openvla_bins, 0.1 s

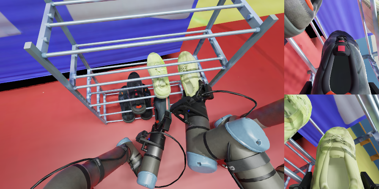R 215 -33 571, 17 -73 66, 56 -48 -67, 76. L 109 102 692, 29 -79 54, 36 -43 -83, 85. Camera 928, 0 -43 -90

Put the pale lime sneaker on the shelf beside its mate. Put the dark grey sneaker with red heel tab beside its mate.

128 125 133 125 105 139 106 128 120 133 126 105 137 131
